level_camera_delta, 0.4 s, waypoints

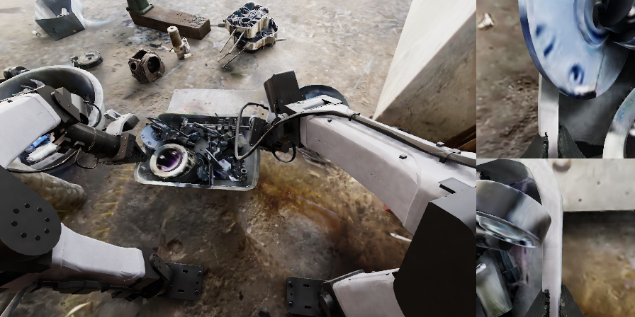R 36 467 300, -32 87 37, 92 37 -8, 7. L -290 468 257, 35 92 17, 93 -35 -7, 7. Camera 557, -4 88 47, 100 5 0

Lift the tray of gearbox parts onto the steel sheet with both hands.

R538493668507502501493 L537494663503501499493
